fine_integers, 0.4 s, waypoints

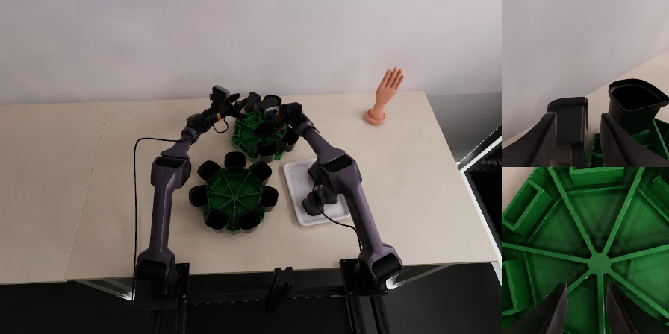R 528 -14 67, 29 33 -90, 48 -86 -16, 31. L 648 79 122, 71 -67 -21, -68 -73 5, 37. Camera -178 41 1010, 50 0 -86, -1 -100 -1
52798,-1418,6691,-27494,-6670,-5426,3077,64767,7898,12248,19850,-7395,15769,3710

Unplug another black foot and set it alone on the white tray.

50162,-2287,13828,-25883,-5094,-4471,9369,64246,7821,8996,21053,-6346,14851,3590
